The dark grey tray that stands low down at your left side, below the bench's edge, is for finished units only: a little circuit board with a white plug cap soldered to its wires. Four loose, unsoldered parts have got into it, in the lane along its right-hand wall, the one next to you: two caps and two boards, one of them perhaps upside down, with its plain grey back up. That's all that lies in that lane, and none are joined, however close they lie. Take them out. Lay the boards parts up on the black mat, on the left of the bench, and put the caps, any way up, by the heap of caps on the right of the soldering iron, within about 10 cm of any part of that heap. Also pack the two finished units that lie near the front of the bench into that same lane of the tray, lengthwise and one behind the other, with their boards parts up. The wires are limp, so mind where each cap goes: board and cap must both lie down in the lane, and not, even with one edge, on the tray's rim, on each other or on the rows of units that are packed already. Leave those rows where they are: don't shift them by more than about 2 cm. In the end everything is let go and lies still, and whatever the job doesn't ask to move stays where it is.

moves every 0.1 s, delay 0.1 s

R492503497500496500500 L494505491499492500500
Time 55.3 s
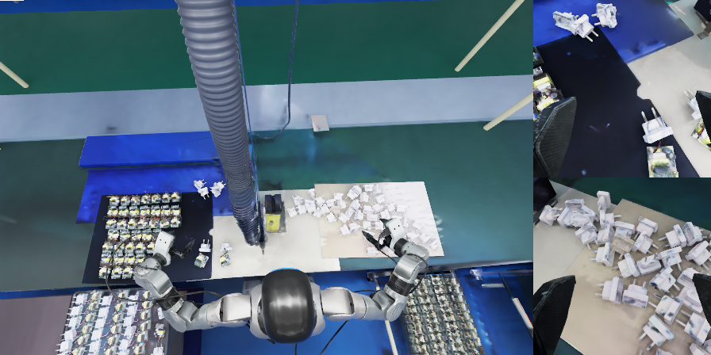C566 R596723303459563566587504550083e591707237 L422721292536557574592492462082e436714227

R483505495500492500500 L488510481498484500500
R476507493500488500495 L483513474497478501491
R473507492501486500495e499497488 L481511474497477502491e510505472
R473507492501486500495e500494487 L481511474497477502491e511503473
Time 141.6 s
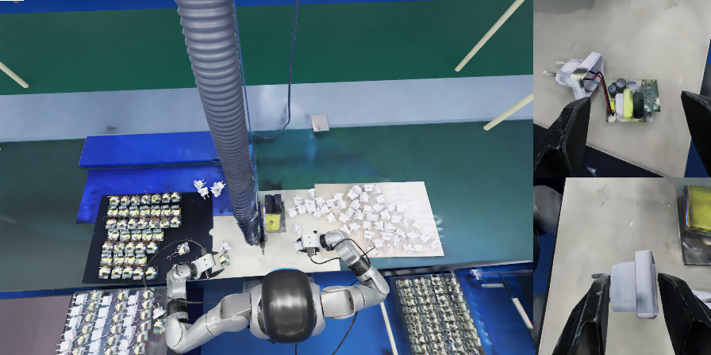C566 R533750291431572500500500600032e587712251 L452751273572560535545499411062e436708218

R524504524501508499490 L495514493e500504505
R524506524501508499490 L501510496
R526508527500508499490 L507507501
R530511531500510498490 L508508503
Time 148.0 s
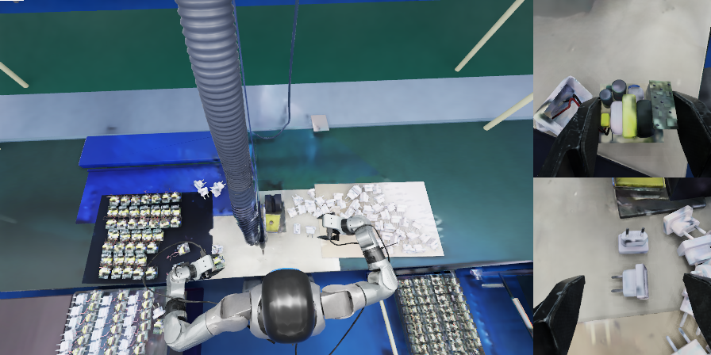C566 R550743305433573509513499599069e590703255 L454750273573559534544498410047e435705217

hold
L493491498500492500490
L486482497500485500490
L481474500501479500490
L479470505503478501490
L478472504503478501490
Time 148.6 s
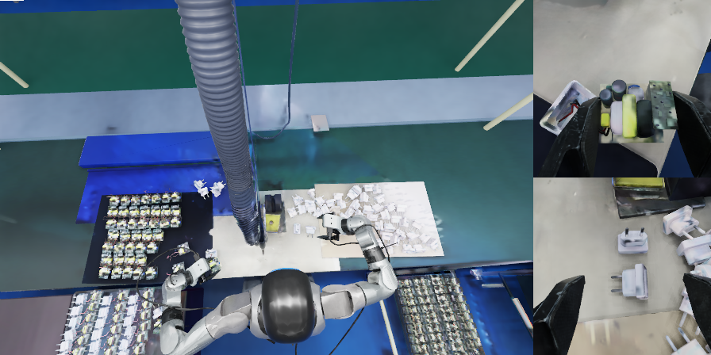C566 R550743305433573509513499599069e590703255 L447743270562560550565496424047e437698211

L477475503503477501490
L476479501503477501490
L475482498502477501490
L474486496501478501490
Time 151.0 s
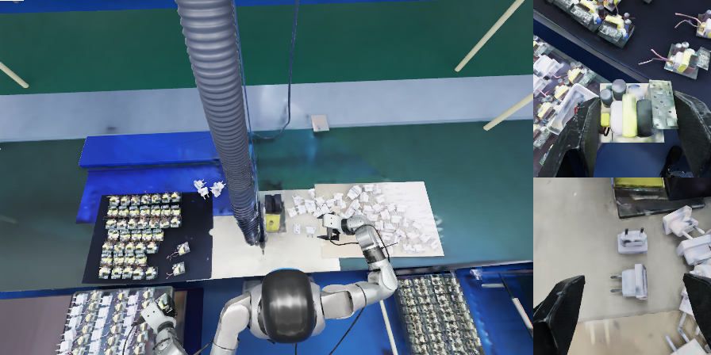C566 R550743305433573509513499599069e590703255 L403741234448562559573497568047e462693189

L489507469499485502490
L487508464499482502490
L490507469499485501490
L490507468498485501490
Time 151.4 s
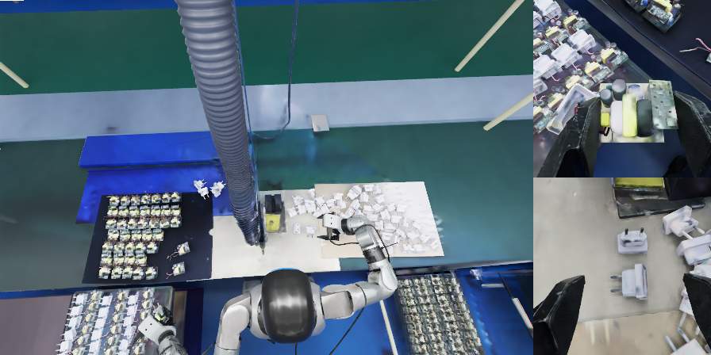C566 R550743305433573509513499599069e590703255 L400744225438562548559497580047e466696188

L488508464498482501490
L490506469498485501490e510511499
L490507467499485501490e509512500
L488507461498482502490
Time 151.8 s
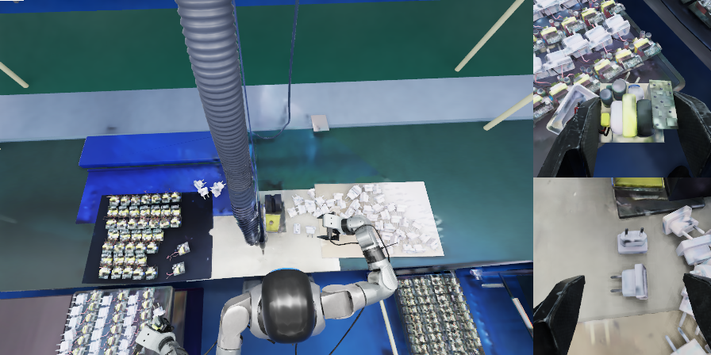C566 R550743305433573509513499599069e590703255 L398747218431561538545495589047e468699188

L490504465496486502490
L489504464497485502490
L488505461498482502490
L490504466498485502490
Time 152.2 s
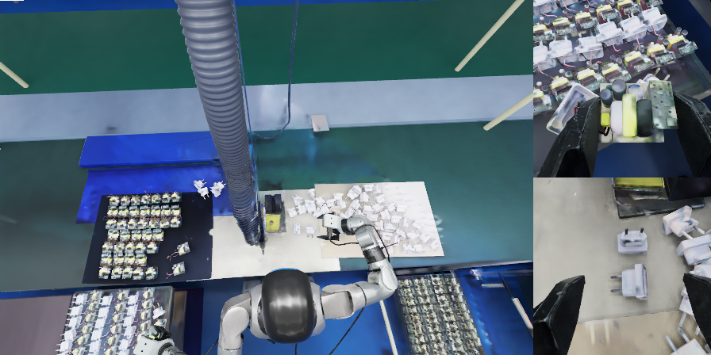C566 R550743305433573509513499599069e590703255 L394752206425562523526496597047e469704189

L490504464498484502490
L488506461498481502490
L491504467498485502490
L492507465497484502490
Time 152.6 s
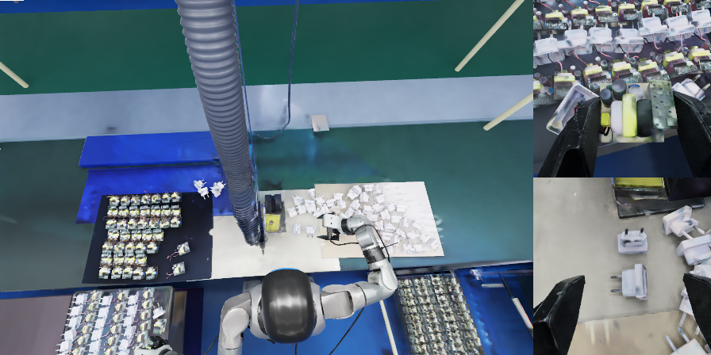C566 R550743305433573509513499599069e590703255 L392755197422561509508496600047e468708191

L490511464497482502490
L492524466498479501490
L495529470497480501490
L498528475496484501490
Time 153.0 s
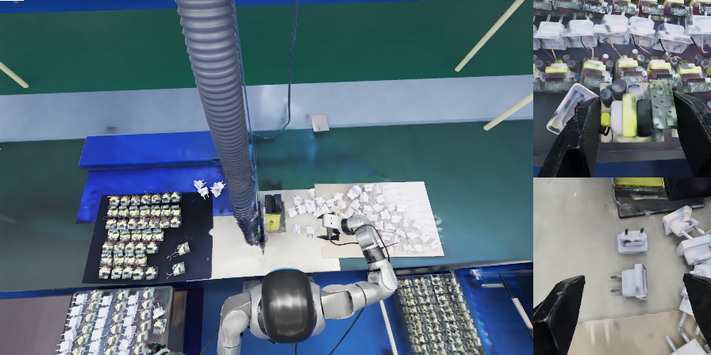C566 R550743305433573509513499599069e590703255 L390764191421562494488494599047e466714194

L499524484495490501490
L500520492495494501490
L501518497495497500490
L501513497495498500490
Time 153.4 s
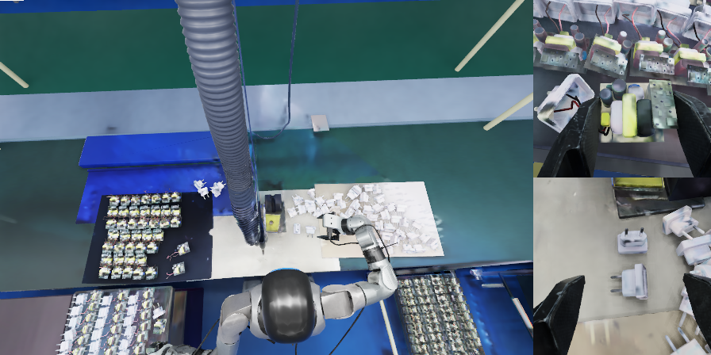C566 R550743305433573509513499599069e590703255 L389773191422561485477494597046e463720200

L500509496495499500490
L500507497496500500490
L500506498496501500490
L501506498496502500490
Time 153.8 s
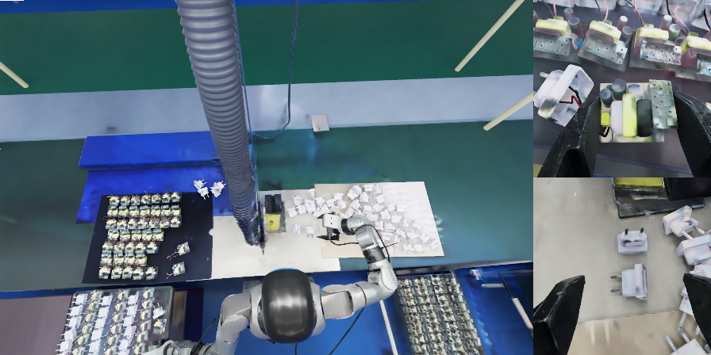C566 R550743305433573509513499599069e590703255 L389777191423561482474495596046e462723203

L501506499496502500490
L501506499497502500490
L500505500497502500490
L500503499497502500490
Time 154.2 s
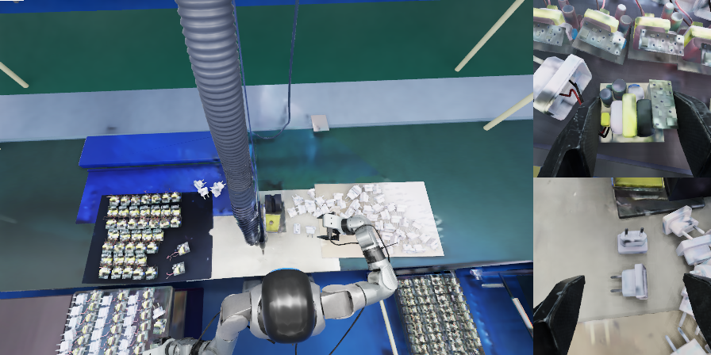C566 R550743305433573509513499599069e590703255 L389779192423561482474495596046e461725205

L500500498496503500490
L500499497497503499490
L500499498497503499490
L500499497497502499490
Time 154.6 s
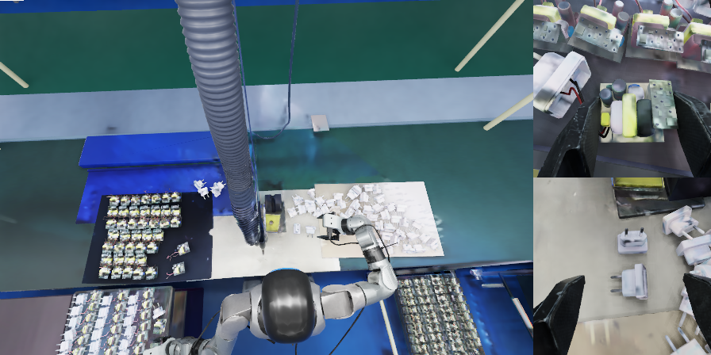C566 R550743305433573509513499599069e590703255 L389779192422560482475496597046e460725205

L501499496497502499490
L501499496497501499490
L501499498
hold
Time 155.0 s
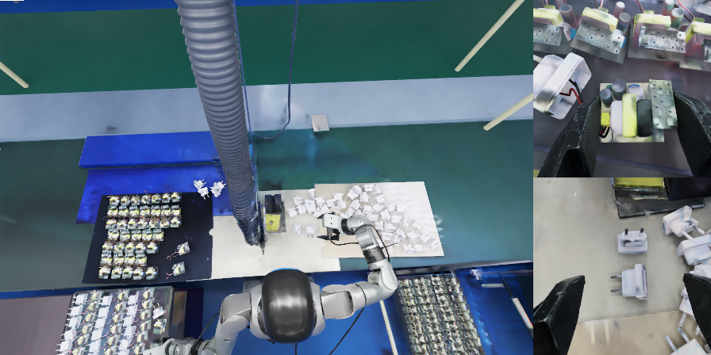C566 R550743305433573509513499599069e590703255 L389779192423561482476498597046e460725205

hold
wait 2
L501501499
L502501499500498500490
L503502499
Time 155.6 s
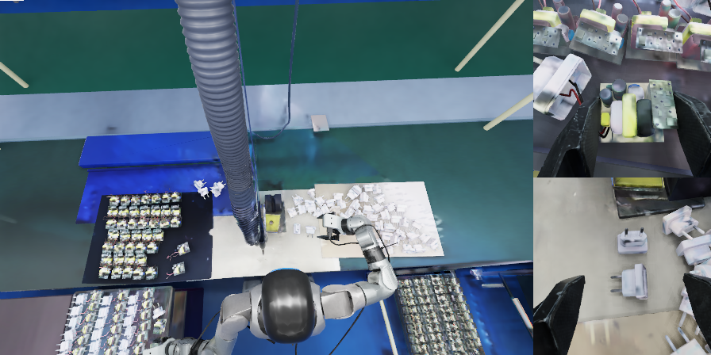C566 R550743305433573509513499599069e590703255 L390779192423561482476498597046e461725205

L503502500500497500490
L501501500500498501514
L499500502501499501509
L499500502501499501507
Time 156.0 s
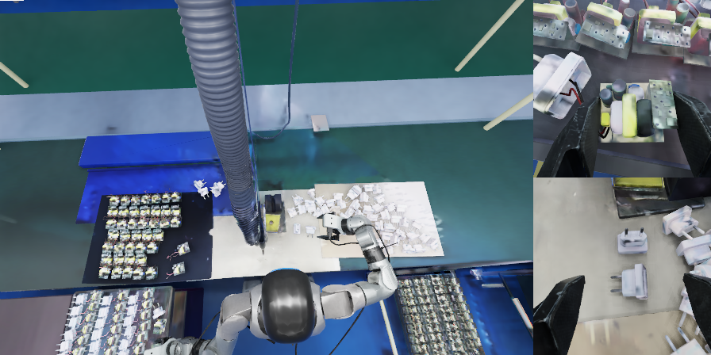C566 R550743305433573509513499599069e590703255 L390779191423560480474499596055e461725205

hold
hold
hold
L500494501
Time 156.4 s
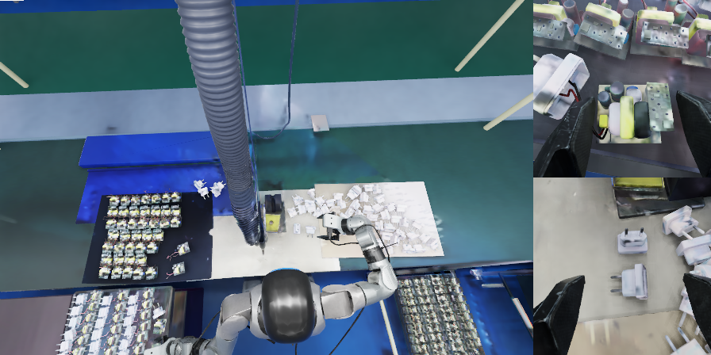C566 R550743305433573509513499599069e590703255 L390779192423560479473499596055e462724204

L500488500
L500484501
L499482501
L500469501
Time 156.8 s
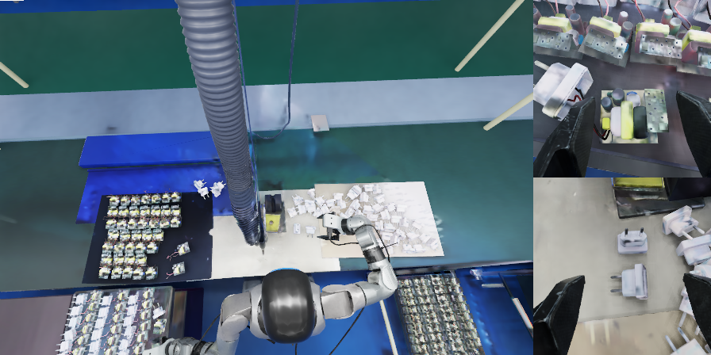C566 R550743305433573509513499599069e590703255 L390774191423560479473499596055e464721200

L499456501
L499447504502500500527
L499446507502501500527
L499465506502500500516
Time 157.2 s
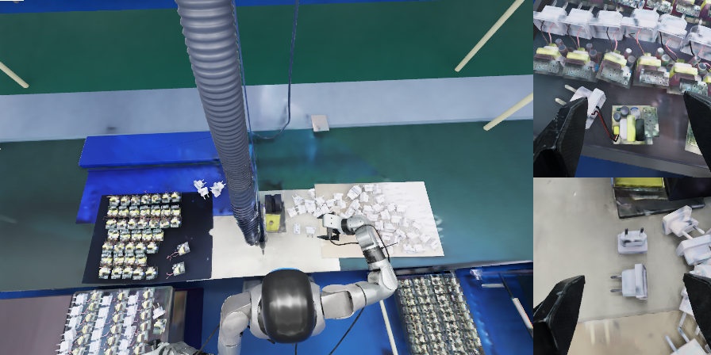C566 R550743305433573509513499599069e590703255 L390759190423560479473500596079e466715195

L499483505
L499496501
L499496499
L499496498
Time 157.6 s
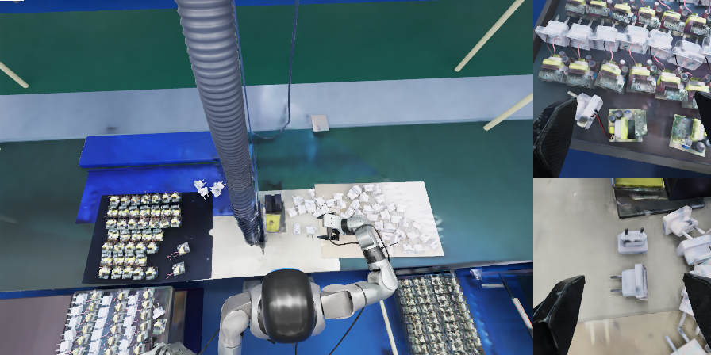C566 R550743305433573509513499599069e590703255 L390755192423561479474499596081e467712193

L499496498
L499497498
L499498498
L500499498
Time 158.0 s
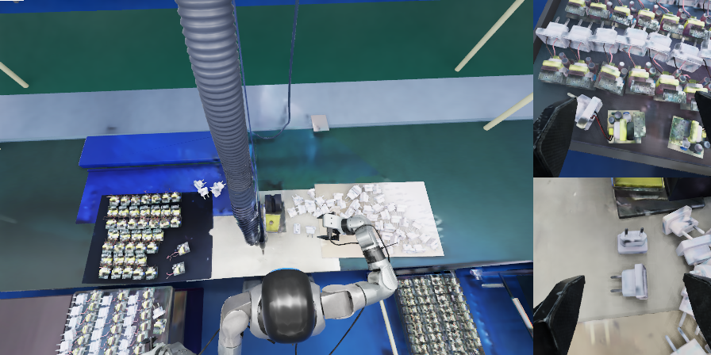C566 R550743305433573509513499599069e590703255 L390755192423560480473498596081e467712193

hold
hold
hold
hold
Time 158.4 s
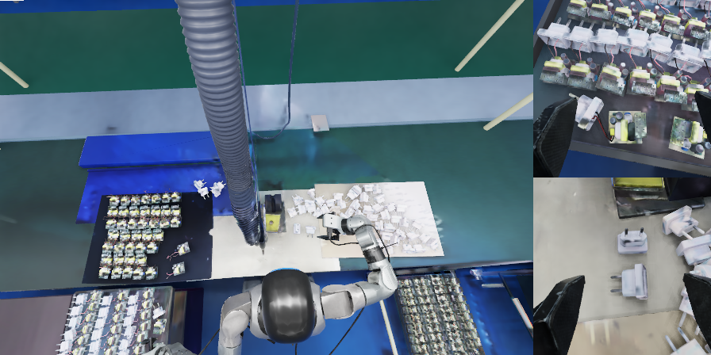C566 R550743305433573509513499599069e590703255 L390755192423560479473499596081e467712193

hold
hold
hold
hold
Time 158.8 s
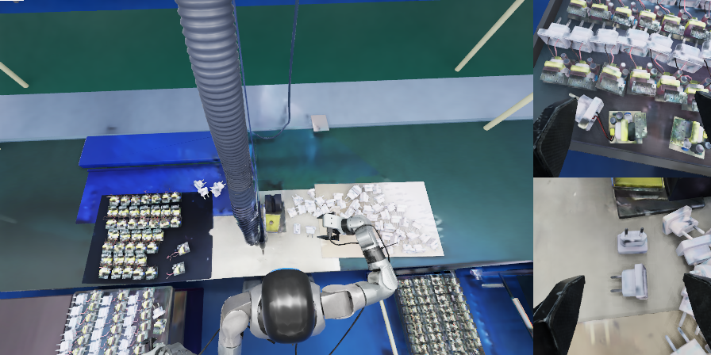C566 R550743305433573509513499599069e590703255 L390755191423560479473499596081e467712193

hold
hold
hold
hold
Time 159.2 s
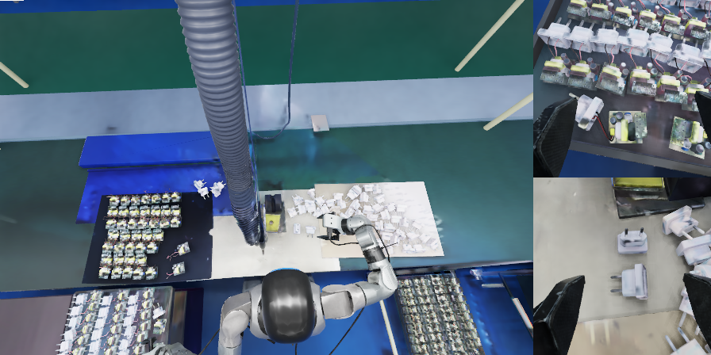C566 R550743305433573509513499599069e590703255 L390755191423560479473499596081e467712193

done
